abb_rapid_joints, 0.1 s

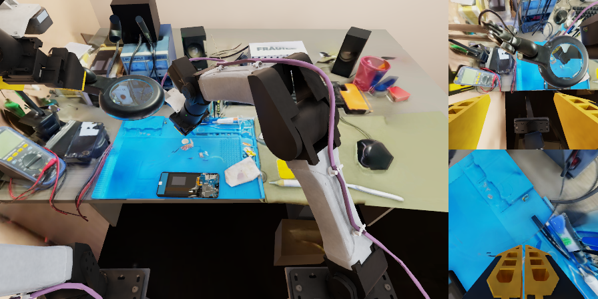R joints 38 135 106 -33 -7 -12, 429 109 43, 29 38 -88, 79 -62 -1, 0. L joints 12 77 97 -84 5 12, 272 291 316, 46 0 -89, -2 -100 -1, 93. Camera -69 -14 560, 62 0 -78, -1 -100 0
T_ROB_R: MoveAbsJ [37.9,134.6,105.6,-33.3,-7.1,-12.3], vmax, fine, tool0;
T_ROB_R: g_MoveTo 0.0;
T_ROB_L: MoveAbsJ [11.8,76.7,96.8,-83.5,5.4,11.8], vmax, fine, tool0;
T_ROB_L: g_MoveTo 93.0;

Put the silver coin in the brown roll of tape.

T_ROB_R: MoveAbsJ [38.3,134.0,104.5,-33.8,-6.6,-11.5], vmax, fine, tool0;
T_ROB_R: g_MoveTo 16.0;
